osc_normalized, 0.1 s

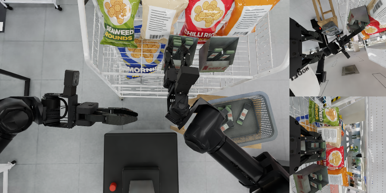R 543 -133 133, 94 -12 -32, -13 -99 -3, 29. L 294 23 194, -9 -100 1, -27 4 96, 43. Camera 300 6 697, 11 -3 -99, -2 -100 3

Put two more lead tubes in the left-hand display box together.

[0.006, -0.005, -0.025, 0.000, 0.000, 0.000, 0.62, 0.000, 0.000, 0.000, 0.000, 0.000, 0.000, 0.07]
